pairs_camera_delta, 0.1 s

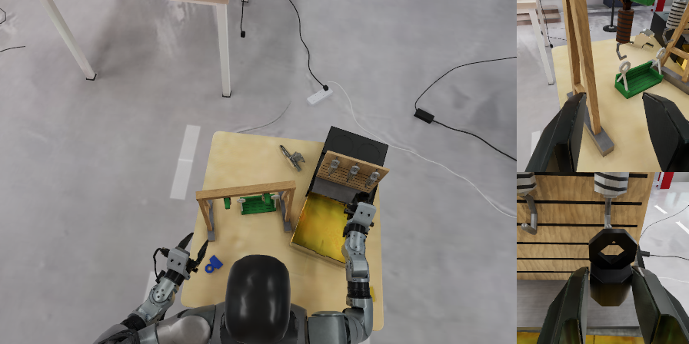R 318 81 1005, 32 -77 56, 95 30 -12, 28. L -166 189 912, 44 -72 54, 89 41 -17, 42. Camera 1073, 2 -42 -91

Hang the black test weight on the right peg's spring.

R: position x=-1 y=-1 z=-2 rotation rx=-4.6 ry=-1.9 rz=+0.3 grip=-28 | L: rotation rx=+0.1 ry=+0.1 rz=+0.0 grip=+1
